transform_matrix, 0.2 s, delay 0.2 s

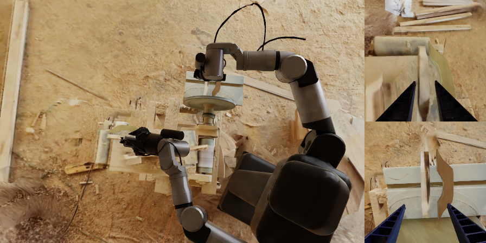R 463 -354 45, 6 -16 -99, -93 -36 0, 75. L 656 63 43, 77 18 -61, 32 -94 13, 36. Camera 397 48 1172, 7 -15 -99, -89 -46 0
right matrix: 0.353 -0.934 0.057 0.463 -0.920 -0.357 -0.162 -0.354 0.172 0.005 -0.985 0.045; gripper: 0.075
left matrix: 0.551 0.316 0.773 0.656 0.291 -0.940 0.176 0.063 0.782 0.128 -0.610 0.043; gripper: 0.036

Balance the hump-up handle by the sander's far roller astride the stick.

right matrix: 0.352 -0.934 0.056 0.463 -0.920 -0.356 -0.162 -0.355 0.172 0.005 -0.985 0.045
left matrix: 0.551 0.320 0.771 0.661 0.292 -0.939 0.182 0.068 0.782 0.125 -0.611 0.034; gripper: 0.037
